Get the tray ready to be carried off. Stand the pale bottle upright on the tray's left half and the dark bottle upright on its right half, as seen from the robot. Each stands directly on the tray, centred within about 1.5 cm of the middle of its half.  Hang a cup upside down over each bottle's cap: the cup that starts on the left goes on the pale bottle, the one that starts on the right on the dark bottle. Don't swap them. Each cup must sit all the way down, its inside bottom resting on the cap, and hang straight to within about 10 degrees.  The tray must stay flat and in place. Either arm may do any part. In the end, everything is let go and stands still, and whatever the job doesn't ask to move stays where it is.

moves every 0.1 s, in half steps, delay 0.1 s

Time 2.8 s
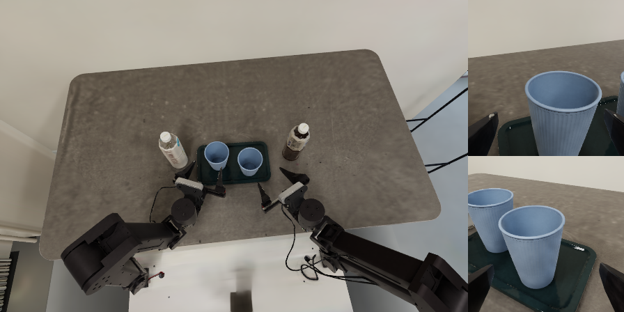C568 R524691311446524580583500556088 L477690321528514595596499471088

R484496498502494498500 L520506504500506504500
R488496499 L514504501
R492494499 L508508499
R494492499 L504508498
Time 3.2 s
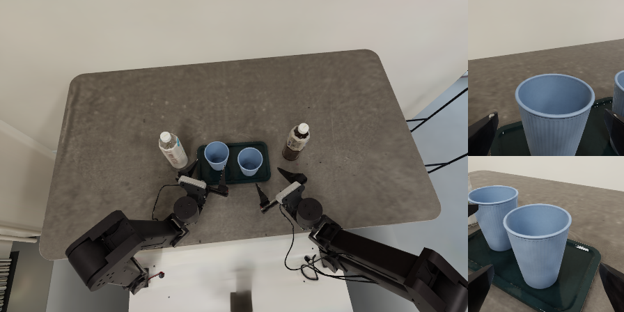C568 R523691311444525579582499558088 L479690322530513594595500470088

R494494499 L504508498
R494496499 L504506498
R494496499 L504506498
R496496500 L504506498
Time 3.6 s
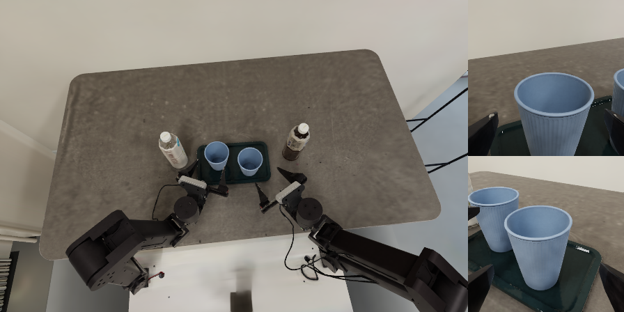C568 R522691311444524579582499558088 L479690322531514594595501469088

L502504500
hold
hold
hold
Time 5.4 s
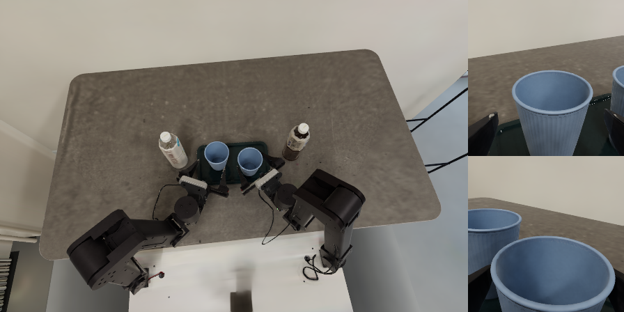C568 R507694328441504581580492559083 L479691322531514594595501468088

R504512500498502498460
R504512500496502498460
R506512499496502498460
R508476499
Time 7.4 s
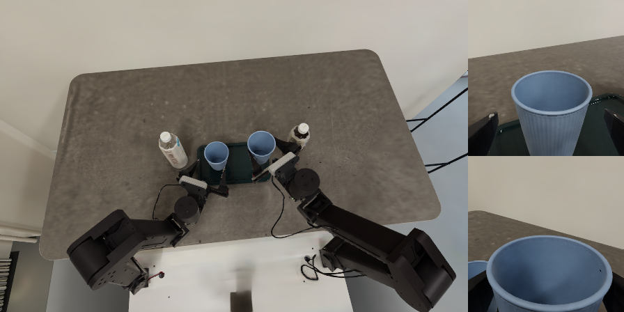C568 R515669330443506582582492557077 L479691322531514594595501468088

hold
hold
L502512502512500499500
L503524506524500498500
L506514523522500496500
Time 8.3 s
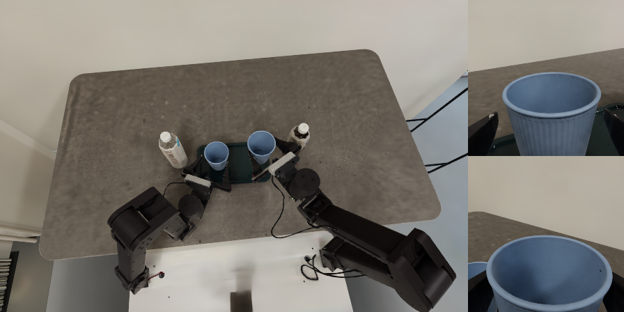C568 R515668330443506582582492557077 L482695328531503595595504469088

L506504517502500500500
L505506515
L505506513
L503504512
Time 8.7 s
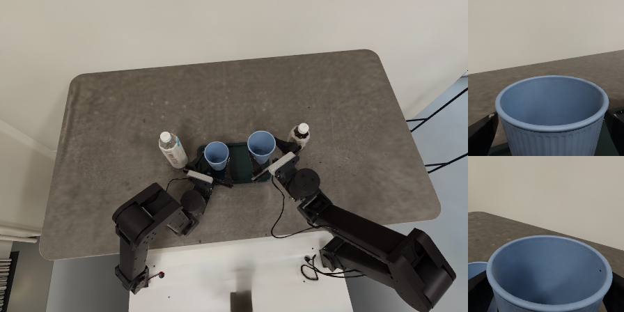C568 R515668330443506582582492557077 L483695332531501595595504469088

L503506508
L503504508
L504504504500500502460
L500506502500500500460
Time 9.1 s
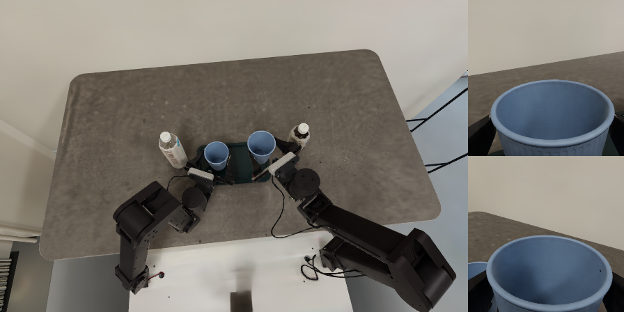C568 R515668330443506582582492557077 L484695333531501595595504469083

L498506500500500500460
L500506498500500502460
L500506498498500502460
L500506498
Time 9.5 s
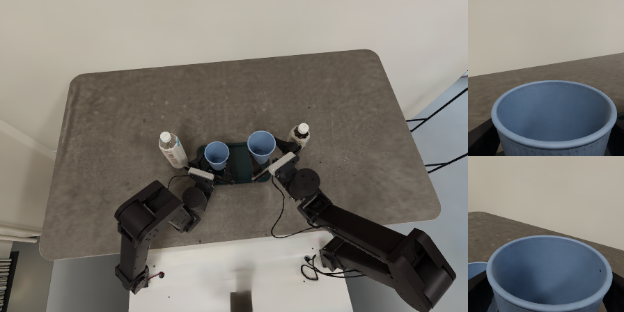C568 R515668330443506582582492557077 L484695334531500595595504469077

L500506498
L500506498
L498506500
L498506500
L500504500
L500504500
L498504500
L498504500
L500504500
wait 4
R500488500 L498472500
R500478500 L498442500
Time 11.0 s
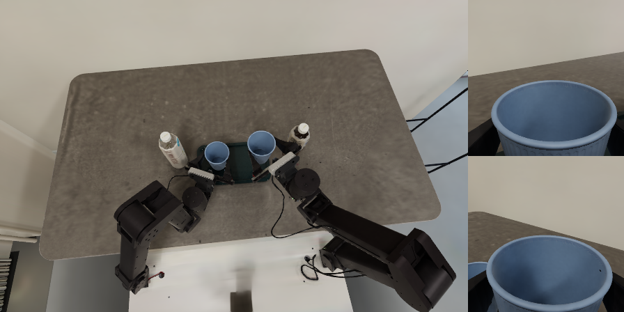C568 R515668330443505582582492557077 L484695334531502595595505469076

R502476500 L498424500
R508480501491500509490 L492410501504500484490
R514480501484500519490 L486410501499502472490
R514478501482500524490 L486414501497502468490
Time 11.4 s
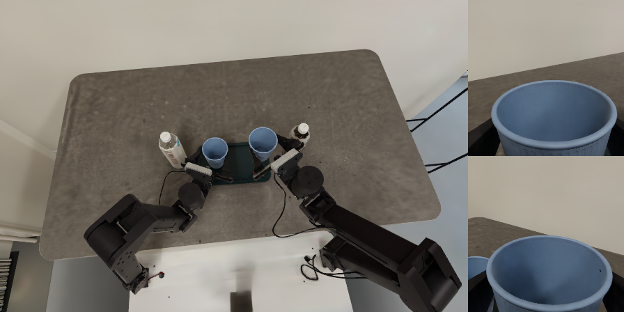C568 R517662331443504582582498557077 L482683333531504595595500469076

R518480502479500526490 L482416500495502465490
R526478505477500528490 L476412500494504463490
R526480505480500524490 L476414502496502463490
R528480503479500526490 L472416499496504461490
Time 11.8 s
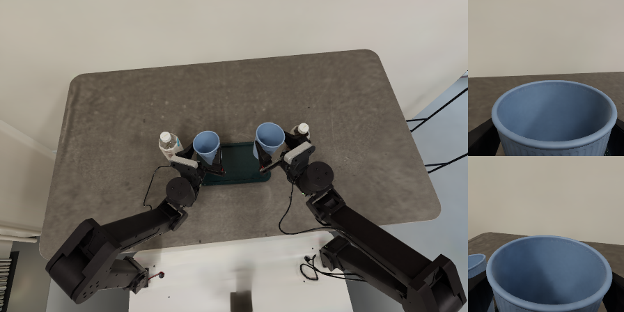C568 R521657332443504582582516556077 L477673333532505595594483470076

R534480503477500528490 L466416499496504461490
R530482505482500524490 L468420499499502466490
R534482505479500526490 L464424496498502464490
R542480506477498530490 L456424496494504459490
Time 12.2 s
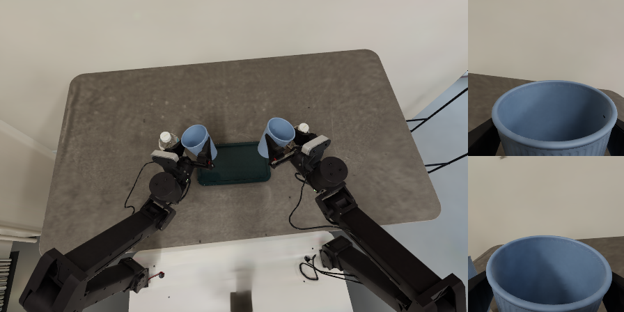C568 R528652333443504582578537552077 L470663332533507594588462472076

R534482503481498526490 L464428498499504466490
R536486504479498528490 L462434496498504464490
R546484504477498532490 L452436495496504457490
R556482507474500538490 L442436494495502451490
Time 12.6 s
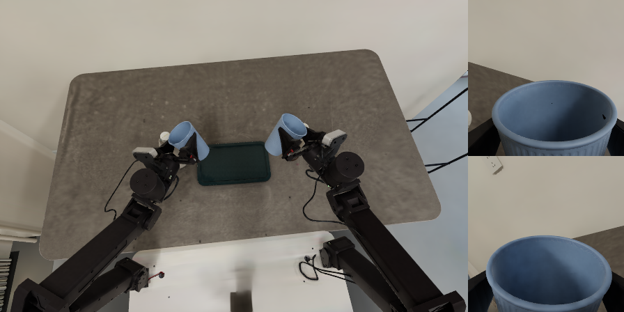C568 R535649335444503582571553546077 L462658332534508594580444476076

R548486505474498538490 L446444495495504453490
R528494503481498526490 L468456495499504468490
R524496502482496524490 L476460496501504470490
R526498503482498524490 L474460495503504468490
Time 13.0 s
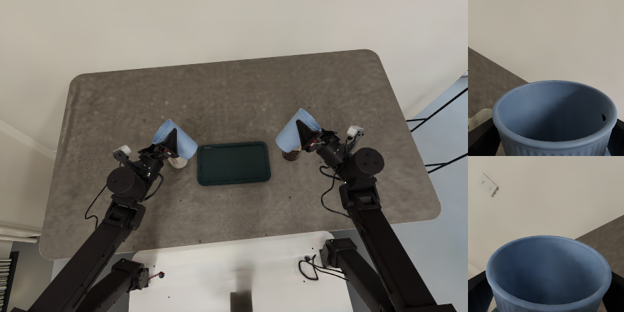C568 R544646336443502582558572538077 L452654331535508593564425482076

R526500503484498525490 L470460495503504470490
R520504502484498525490 L478462494503504470490
R518504502486500523490 L484462494503504472490
R514504501486500521490 L486464495504502476490
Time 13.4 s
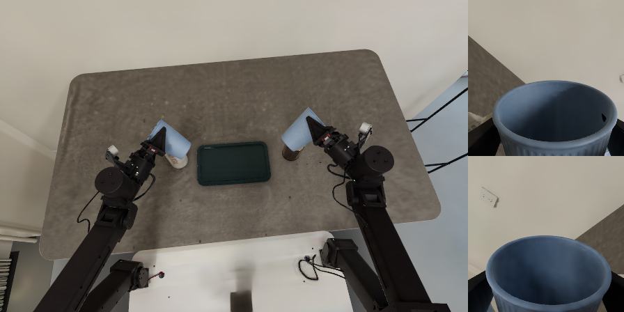C568 R549646337443502582547583530077 L447654331536507593550414487076

R512508501486500519490 L486464497504502478490
R510512501484498525490 L490464497503502474490
R510514499481498528490 L492464497501504468490
R508514499483500526490 L494462495503504472490
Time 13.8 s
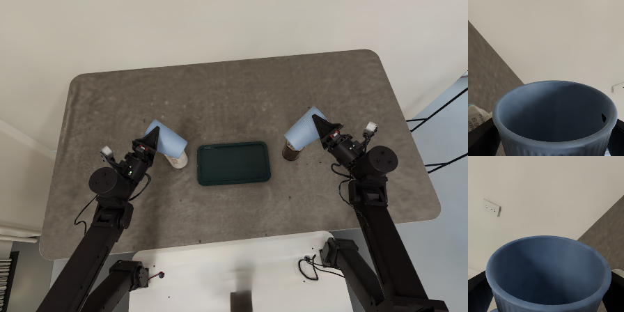C568 R552647338443501582535591523077 L444654331537508592537407493076

R502508498465500549490 L498462496491500445490
R500504500446500575490 L500462498478498415490
R500504500435500592490 L500464498470498397490
R500504500430500598490 L500464498468498392490
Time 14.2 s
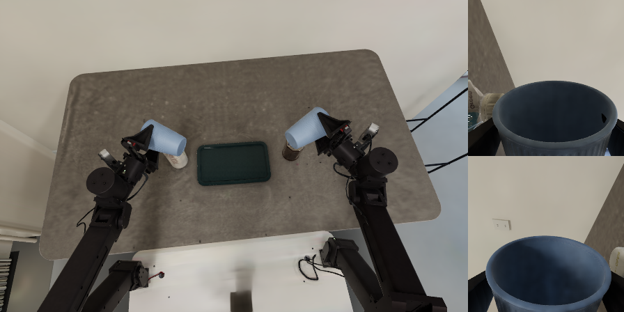C568 R553648338443501582502600500077 L444654330539507592499400508076

R500502498430500600490 L500464498467498390490
R500504498430500600490 L502464498467498390490
R500506500430500600490 L502464498467498390490
R500504500430500598490 L502464498467498390490
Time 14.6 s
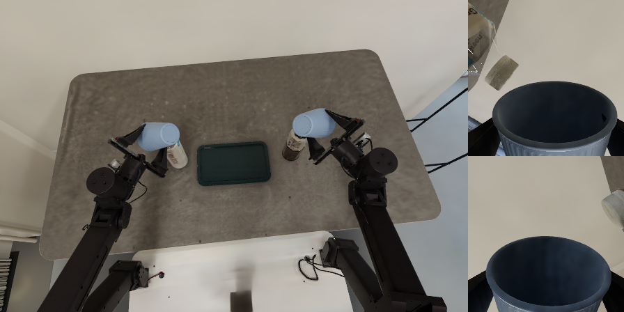C568 R553648338443501582446575462077 L444653330539507592438428532076

R500504500430500598490 L502464498467498390490
R500506498430500600490 L502466498467498390490
R498506498453500566490 L502466498483498428490
R500506500477500530490 L502464498499500466490
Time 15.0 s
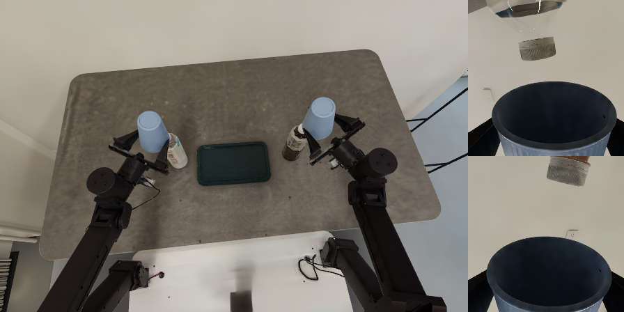C568 R553649338442500582419515443077 L444653330539506592409489540076

R500504500493500509490 L500462498511500489490
R500504500 L500464498513500495490
L500462498514500497490
R500506500 L500462500514500499490
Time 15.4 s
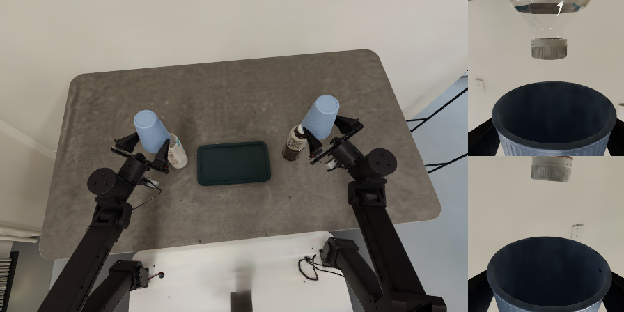C568 R553649338442500582418506442077 L444653330539506592408499539076

R500506500 L500470500510500499490
R500504500 L500480500506500501490
L500488500
L500494500
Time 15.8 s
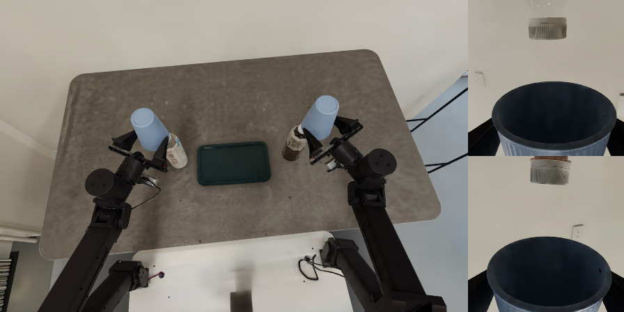C568 R553649338442500582418505442077 L444650330539502592408497539076

hold
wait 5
R485504527504506500490 L505504511502500498490
R471508551508512501490 L512508523
R474504558512516501490 L514510525
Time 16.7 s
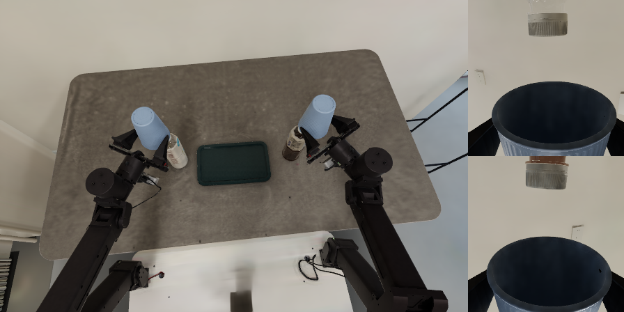C568 R551651341443500582418504443077 L445650331540501592408497540076

R483516549512512501490 L510526521
R484534541510506501490 L506544519
R487536531506504501490 L505546513
R492544519 L503554506
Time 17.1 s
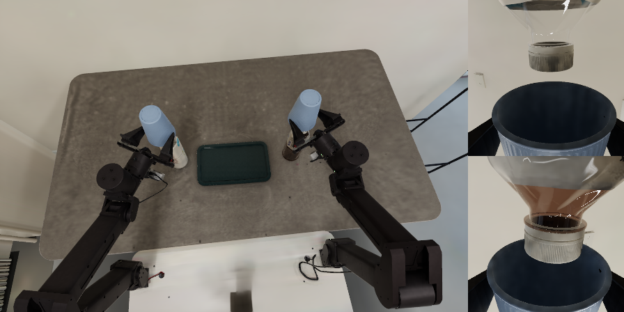C568 R546658350447498585415505448077 L447656335540501592408497540076

R497552512506502501490 L502562504
R497546506 L502556502
R500568504 L500556500
R502592502488500497490 L500556498
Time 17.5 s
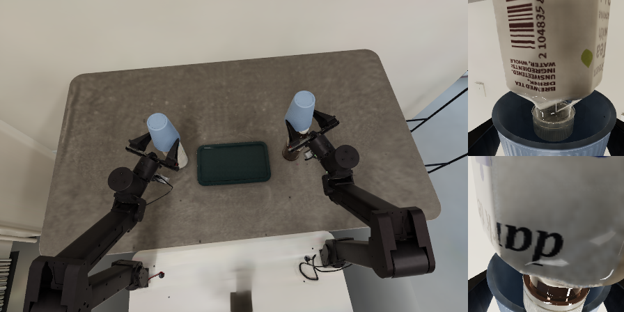C568 R545663352448489585414509449078 L448667337540500592408497540076

R502602502486500497490 L498564498
R502586500484500496460 L498542498
R504582500482502496460 L498530496
R504586502478502496460 L498530496
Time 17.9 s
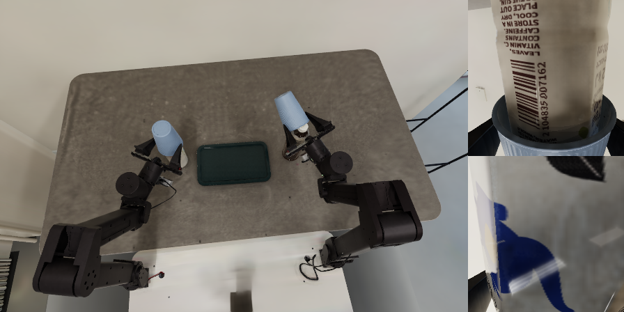C568 R545669352448485584415511449078 L448676337540500592408497540076

R504590502476502496490 L498532496
R504598504470502497490 L498526498
R504602504466500497490 L496522496
R503608506462500494490 L496522496
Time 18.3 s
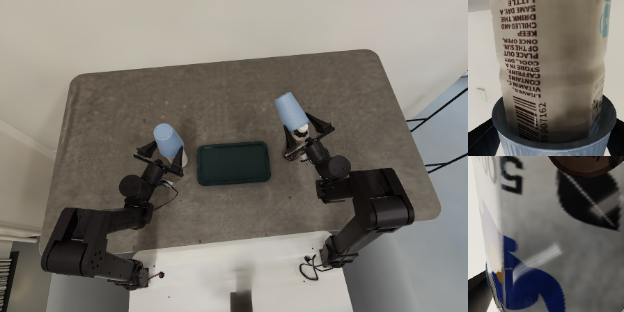C568 R545669351449478583414514451078 L447681337539500592408497539076

R501612506458500494490 L498522496
R504614502460500494490 L500522496
R504616500460500494490 L499522494
R502612496462500494490 L499516494
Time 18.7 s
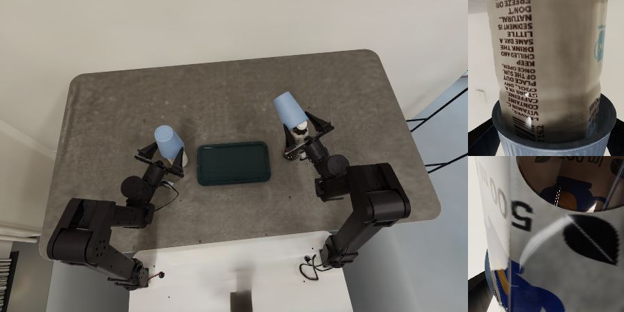C568 R545670353449478583414514451078 L447684337539499592408497539076

R503610492462500494490 L501510494
R505608490462500494490 L501508494
R503608488462500494490 L501508494
R503608488462500494490 L500510496
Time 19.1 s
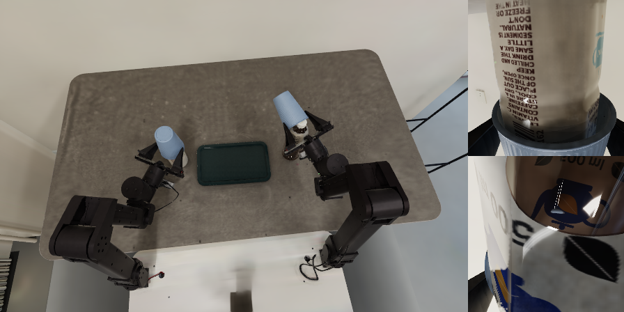C568 R545670354449477583414514451077 L447684337539499592408497539076

R503608488463498492490 L501510494
R501608488463498492490 L500508496
R501608488462498494490 L500504498
R501608488462498494490
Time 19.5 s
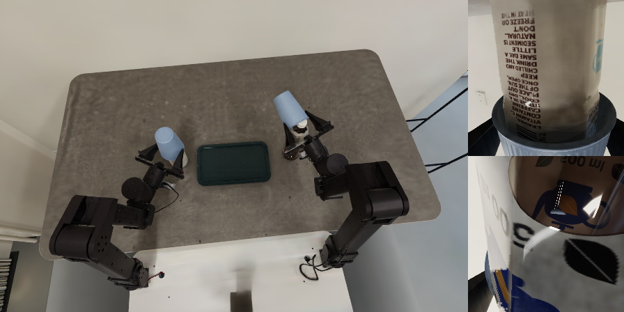C568 R545670354450478583414514452077 L447685337539500592408497539076

R501606488462498494490
R501606488462498494490
R501606486462498494490
R501608486462498494490
R500500500500500500490
hold
R500512498494500499490
R500516498492500499490
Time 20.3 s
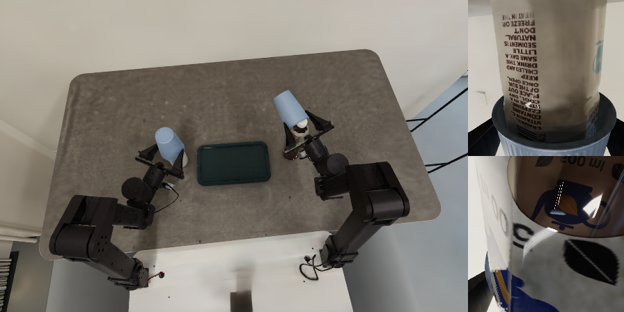C568 R546670354450477583414514452077 L447685337539500592408497539076

R500518500492500499490
R500518500492500499490
R500518502492500499490
R500518502492500499490
R500510502486500497490
R500498500480498494490
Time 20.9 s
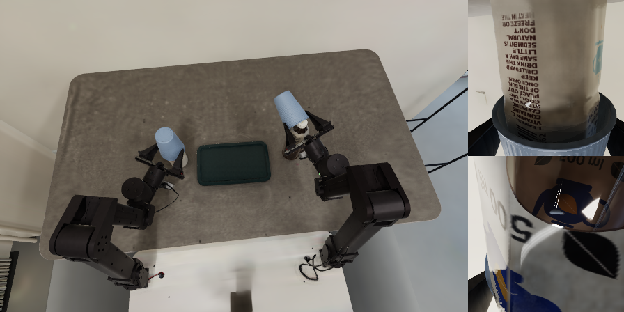C568 R546670354450478584414513451077 L447685337539500592408497539076

R502482498475498493490
R502466498474498495490
R502446502478498496490
R500436504482498496490
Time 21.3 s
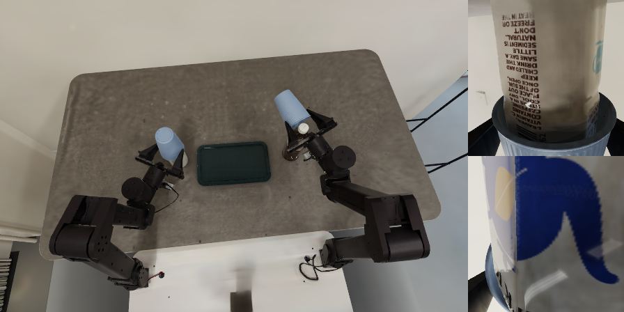C568 R546666353449494586414507449077 L447685337539500592408497539076

R500424504486500495490
R500414504491500493490
R500400504495500493490
R500394504496500496490
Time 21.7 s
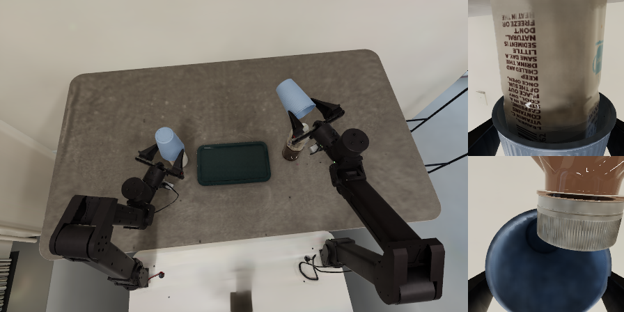C568 R546649354448504586415504448077 L447685337539500592408497539076

R500430502
R500468500
R500490500
R500482500506500499490
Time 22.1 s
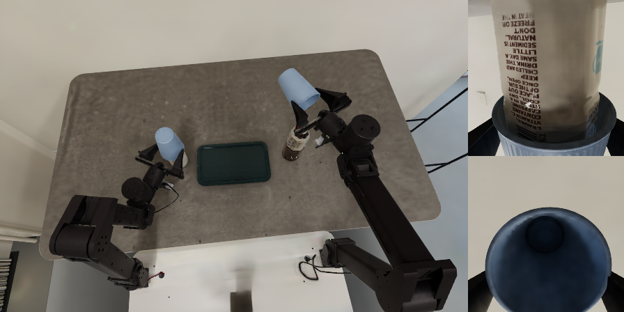C568 R546643354448507585415503448077 L447685337539500592408497539076

R502480502508500499490
R502478502508500499490
R500480500508500499490
R500486500506500499490
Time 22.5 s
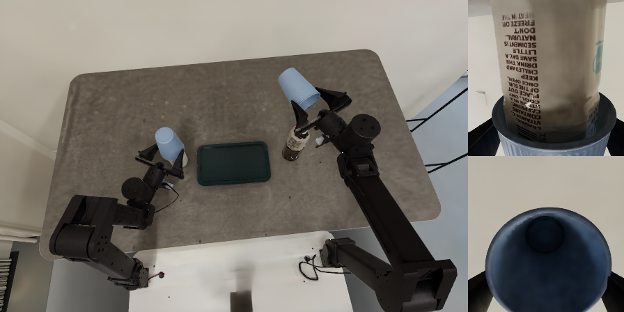C568 R546642355448507585415504448077 L447685337539500592408497539076

R500492500
R500496500
hold
hold
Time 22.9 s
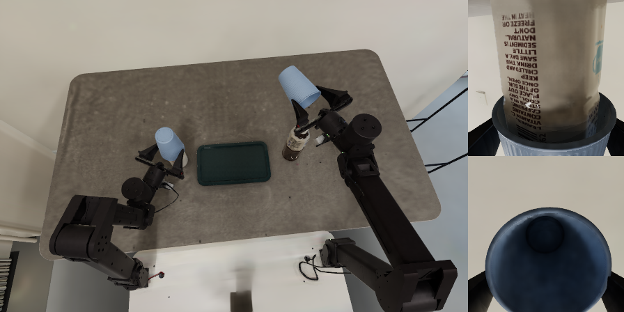C568 R546641355448505585415506448077 L447685337539500592408497539076

hold
R487500491502498484490
R474500483503496468490
R466506479502494458490
R468516479500494456490
R472520481499494454490
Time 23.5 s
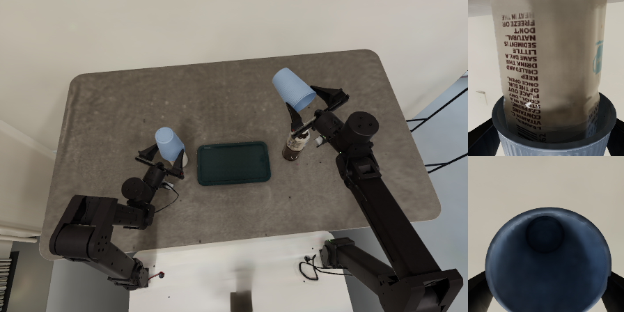C568 R540639351447512584419522445077 L447685337539500592408497539076

R472520481501492454490
R474520481501490454490
R476522482501490454490
R476522482503488454490
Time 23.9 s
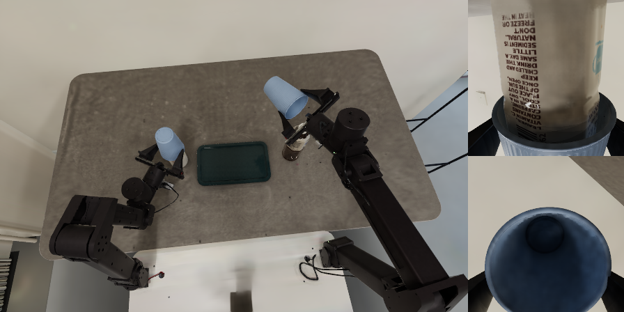C568 R535640348447526581432544441077 L447685337539500592408497539076

R477526484503486454490
R479528484500484456490
R479526484502482456490
R479526484502482456490
